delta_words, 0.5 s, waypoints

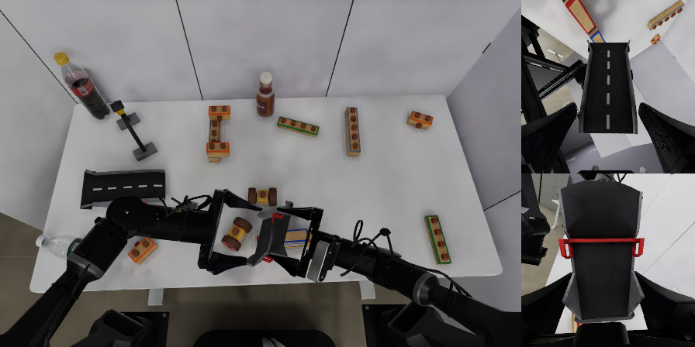R 35 664 181, -94 10 34, 25 -48 84, 92. L -25 604 161, 90 43 -1, 24 -49 84, 99. Camera 852, 0 90 43, 100 0 0

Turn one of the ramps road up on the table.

R right 0 tipaway 0 close 12 L right 4 down 9 away 3 tipaway 0 open 1
